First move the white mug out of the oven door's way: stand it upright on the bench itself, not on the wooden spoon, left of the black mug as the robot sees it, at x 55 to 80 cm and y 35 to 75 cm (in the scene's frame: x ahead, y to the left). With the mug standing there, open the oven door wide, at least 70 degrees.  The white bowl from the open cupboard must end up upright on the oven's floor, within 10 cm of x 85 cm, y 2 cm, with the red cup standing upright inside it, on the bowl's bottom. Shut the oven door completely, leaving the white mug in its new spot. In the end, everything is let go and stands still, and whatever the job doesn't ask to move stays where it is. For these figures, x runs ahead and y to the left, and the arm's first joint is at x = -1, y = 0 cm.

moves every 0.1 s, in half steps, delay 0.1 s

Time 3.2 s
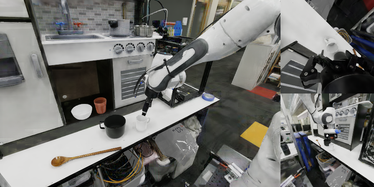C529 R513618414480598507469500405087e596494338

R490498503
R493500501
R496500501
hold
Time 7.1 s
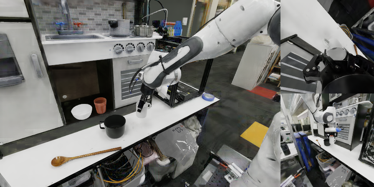C529 R505613417477597508472501404069e594495339

R506496492498504494490
R505502493498504494490
R505500496498502494490
R503498497
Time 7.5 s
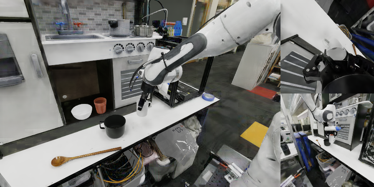C529 R506611416478597507471501404069e596494338

hold
R498494501
R497494503
R497496503
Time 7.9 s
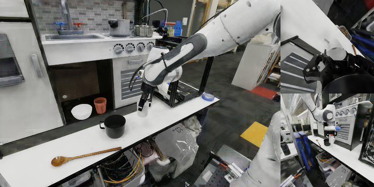C529 R507611416479598507471501404069e595494338

hold
hold
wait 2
R473500489
R446498475
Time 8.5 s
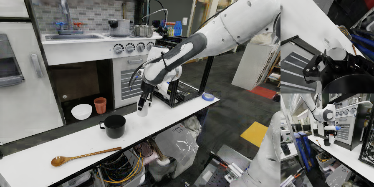C529 R506611416479598507471501404069e595494338

R435498471
R420502465
R412504466500498500490
R407504465
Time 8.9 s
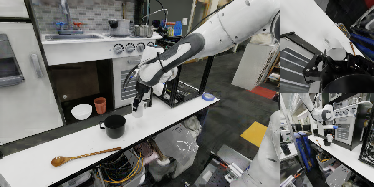C529 R498609411479598507471501404069e593495337

R423506473
R422506474
R419506474
R411504470498498501490
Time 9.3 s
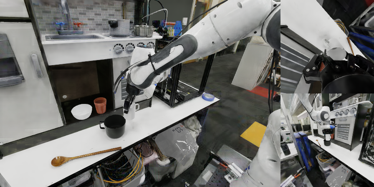C529 R486609406479597507472501404069e588497338

R424504474
R420504472
R417504472
R408504467
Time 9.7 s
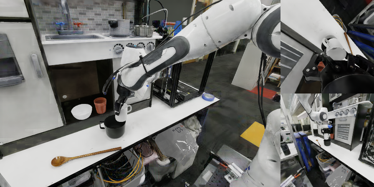C529 R476608401478597507473501404069e582499338

R422506471499498498490
R419506471
R415506472
R406504468
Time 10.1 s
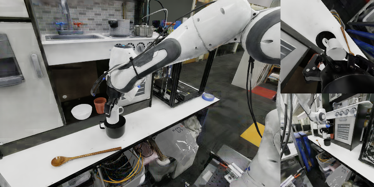C529 R465608396479598507474501403069e577503339

R420506472
R417512472498498501490
R415516472
R406518468
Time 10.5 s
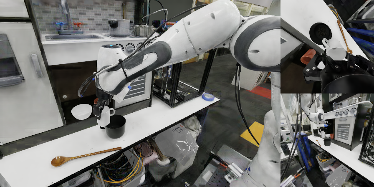C529 R454607391479597507475501403069e570507339

R419518474
R420532472
R422546474500498500490
R416558473
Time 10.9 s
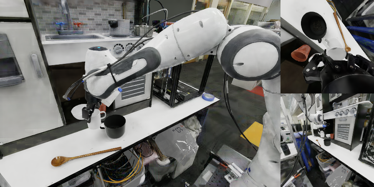C529 R443609386479597507475501403069e564513339

R431552479
R439566483
R449576488
R453586490
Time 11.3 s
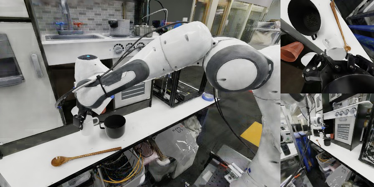C529 R435617382479598507476502403069e557520339

R461572493
R465568495
R470560499
R476554499
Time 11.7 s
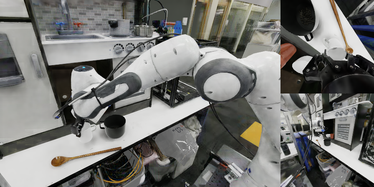C529 R432627381481598507476502403069e552527340

R479548499498500507490
R482542500498500507490
R483536498
R484530500
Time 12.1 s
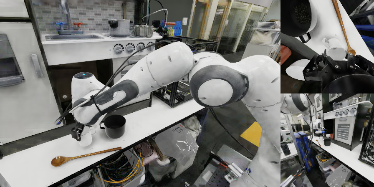C529 R430634381481598507476502403069e550530340

R486528499
R486526499
R486528499
R486524499
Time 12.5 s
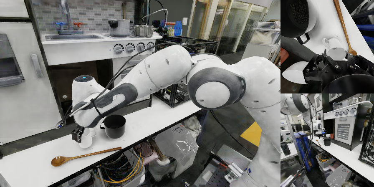C529 R430637381481598507476502403069e549532340

R486518499
R486514499
R487510497
R492508499
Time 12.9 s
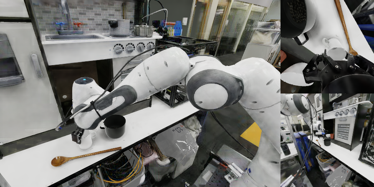C529 R430639381480598507476502403069e548533341

R496506501
R497502503
hold
hold
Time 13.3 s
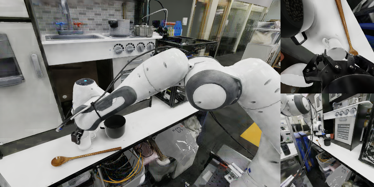C529 R429639381478597506476501403069e548534341

hold
hold
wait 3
R502500499499500498519
R502500499499500498519
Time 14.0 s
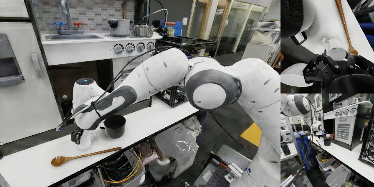C529 R428639381478597506476500403069e548534342

R502500499500500497519
R503500500500500497514
R504502499500500497505
R504502499
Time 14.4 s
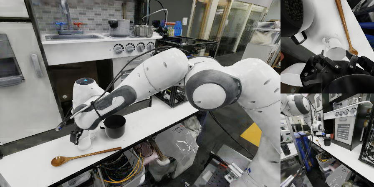C529 R428639381478597506476500403088e548534342

R504502499
hold
hold
hold
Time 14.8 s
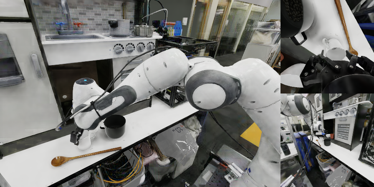C529 R429639380479598505476500403087e548534342

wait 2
R508466501
R518430500
R538400505497508505500
R558378507493516511500
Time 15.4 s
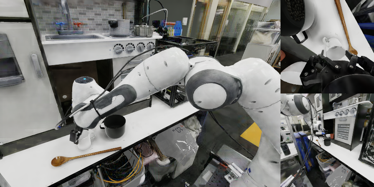C529 R428636381478597506475500403087e549532341

R580378509487526516495
R595386512482536522495
R602398514480542527493
R605406512479544528500
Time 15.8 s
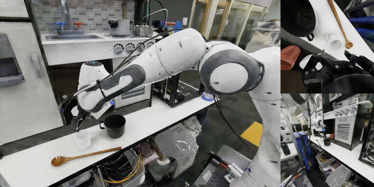C529 R433619384470595504465492407082e557520341

R605410504479544528495
R601410500480544529500
R601408503480544529495
R600410505482544528500
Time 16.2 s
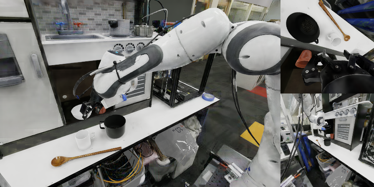C529 R443606389457590501448477418077e570508340

R603412511482544528495
R602414517482544528500
R603418524483544530494
R602422530484544528500
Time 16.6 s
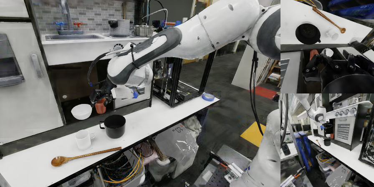C529 R453594393445583502436459435071e582499337

R602426535486544527494
R599428538486542527500
R598430541486542527495
R597432545486542527500
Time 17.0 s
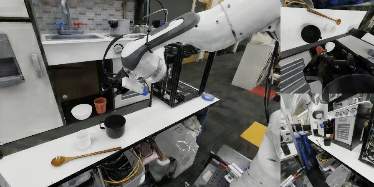C529 R463582400433574508431443455065e592494333

R596436548486542524495
R596438550486542524500
R596442553486542524495
R597444555486544524500
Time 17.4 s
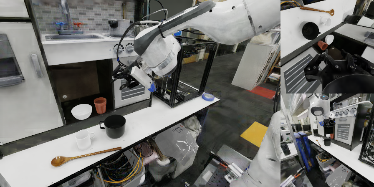C529 R473572409425565516433429476060e600491329

R595448556485542523494
R593450556485542523500
R574464540490532516500
R574466540491530515500
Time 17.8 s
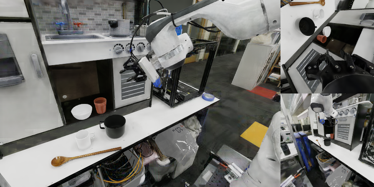C529 R483564419421556526441419496053e606490327

R574466543490532516500
R566474536492528512500
R571470542491530515495
R575468547488534517495
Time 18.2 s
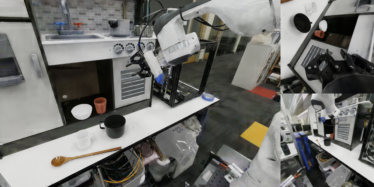C529 R490559426420550533450414510053e609490326

R566474539490530513500
R566470542490530513500
R563470542490528513500
R560470541489530515500
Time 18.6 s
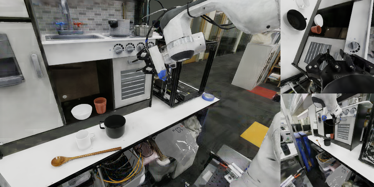C529 R497554432421546541459411521048e611489325

R548476530493522511500
R543480524494520508494
R539484519494520508494
R539486519494518505495
